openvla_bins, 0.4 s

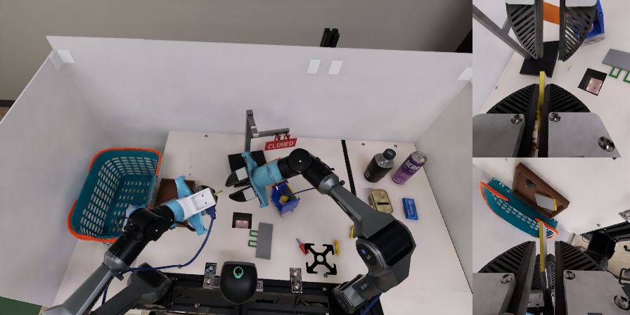R -13 98 830, -77 34 54, 33 94 -11, 21. L -74 113 815, 52 -15 84, 39 92 -8, 5. Camera 952, 1 -57 -82

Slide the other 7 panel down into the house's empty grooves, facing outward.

120 130 129 131 125 122 54 124 130 129 134 126 132 0
